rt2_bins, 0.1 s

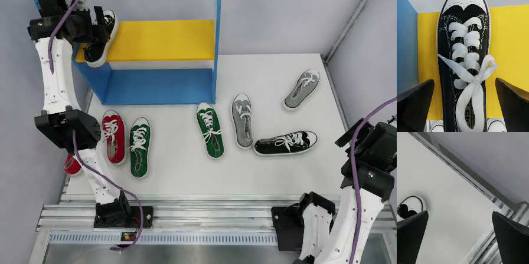R 168 -454 211, 56 -66 -51, -76 -65 0, 86. L 543 392 334, 84 -3 -54, -4 -100 0, 84. Camera -111 24 859, 47 3 -88, 0 -100 -3

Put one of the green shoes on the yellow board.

0 128 128 128 128 128 128 0 125 129 137 129 123 128 7
